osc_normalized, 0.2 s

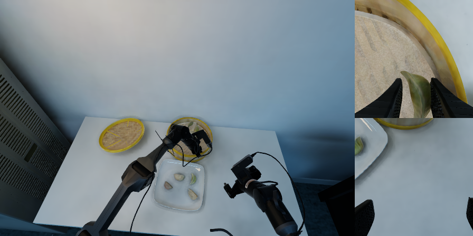R 245 -244 182, 55 10 -83, 54 -80 27, 98. L 445 -110 47, 9 -50 -86, -93 -36 11, 28. Camera -56 12 934, 63 0 -78, 5 -100 3

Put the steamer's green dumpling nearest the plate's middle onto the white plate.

[0.000, 0.000, 0.000, 0.000, 0.000, 0.000, -1.00, 0.000, -0.001, -0.002, -0.001, -0.001, -0.004, 0.47]
